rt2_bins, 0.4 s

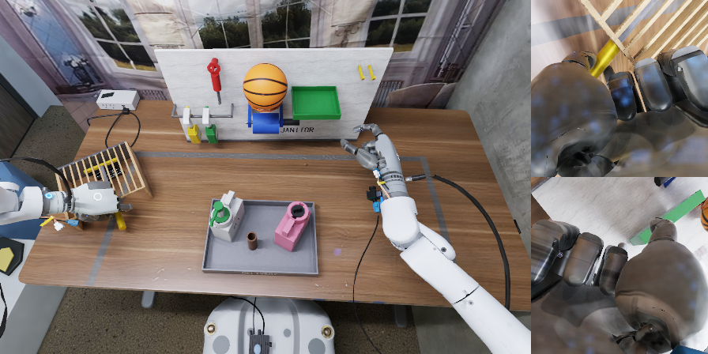R 661 -215 230, 63 65 -42, -72 70 0, 45, tips -61 -132 236, -57 -186 238, -27 -138 139, -6 -140 136, 14 -147 129. L 508 458 55, 30 20 -93, 62 -79 2, 15, tips -57 144 234, -58 170 236, -27 136 142, -7 138 139, 12 145 130. Camera 152 3 853, 52 1 -85, 2 -100 -1

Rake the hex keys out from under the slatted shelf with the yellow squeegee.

0 128 128 128 128 128 128 130 128 128 128 128 128 128 128 128 128 128 128 128 128 128 128 96 110 128 129 127 128 255 128 128 128 128 128 128 128 128 128 128 128 128 128 128 128
